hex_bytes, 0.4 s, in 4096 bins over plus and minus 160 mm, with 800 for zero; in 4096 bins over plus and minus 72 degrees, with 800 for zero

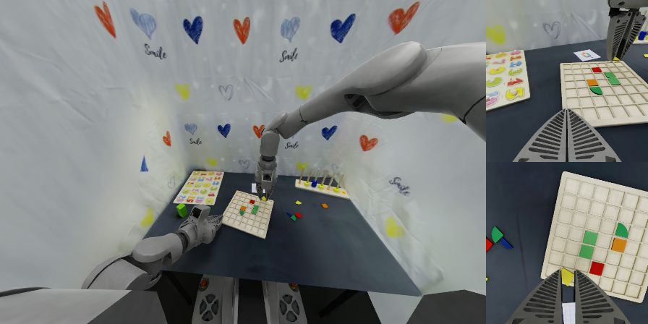R 105 536 493, 1 100 1, -99 1 13, 21. L -105 556 391, 35 58 74, 90 1 -43, 0. Base. Camera 582, 0 54 84, 100 0 0

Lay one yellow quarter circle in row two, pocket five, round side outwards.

88097A8B3800807642DAA800800800800800800FFF800800800
